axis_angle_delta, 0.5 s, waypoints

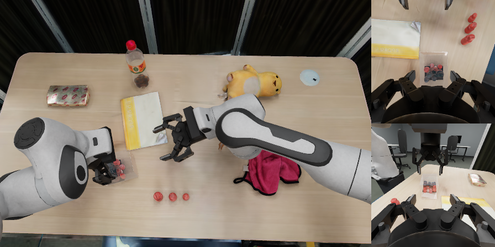R 434 41 114, -30 88 -37, 94 33 3, 85. L 370 185 109, 7 -21 -98, -95 -31 0, 85. Camera 189 -66 904, 38 3 -93, 5 -100 -1

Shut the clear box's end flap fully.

right position: -1.1 -1.5 0.5; rotation: -0.95 0.30 0.01 3.1
left position: -1.0 1.7 4.7; rotation: 0.43 0.07 0.90 1.4; gripper: 8.5
